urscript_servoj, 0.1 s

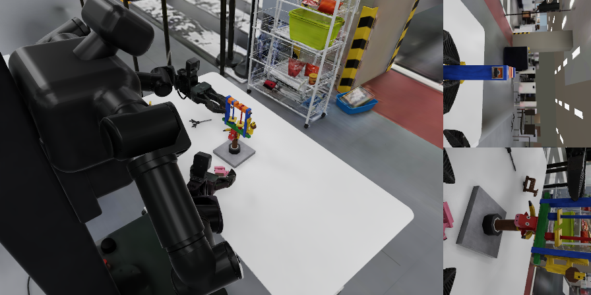R joints 3 -53 60 -119 -27 -8 -32, 331 -54 76, 82 48 -31, 51 -86 0, 94. L joints -25 43 -40 -79 44 -15 -62, 454 75 194, 12 -99 -5, -99 -12 -1, 18. Camera -163 -689 924, 45 57 -69, 79 -61 1
servoj([0.0583, -0.9259, 1.0528, -2.0715, -0.4635, -0.1350, -0.5620]) # right
rq_move(0) # right
servoj([-0.4325, 0.7431, -0.6922, -1.3831, 0.7756, -0.2649, -1.0807]) # left
rq_move(207) # left

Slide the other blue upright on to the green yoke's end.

rq_move(173) # left
